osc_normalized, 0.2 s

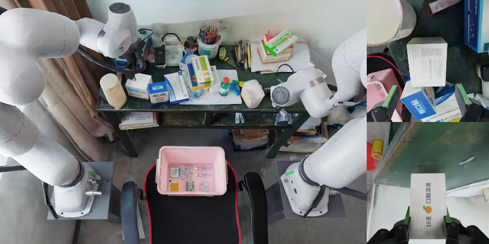R 394 -524 78, 49 -60 -64, 78 63 0, 49. L 441 236 156, -1 1 -100, 97 -24 -1, 90. Camera -264 27 1083, 44 0 -90, 0 -100 -1

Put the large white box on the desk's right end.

[-0.013, 0.012, -0.033, -0.044, -0.022, 0.000, 0.80, 0.000, 0.000, 0.000, 0.000, 0.000, 0.000, -1.00]
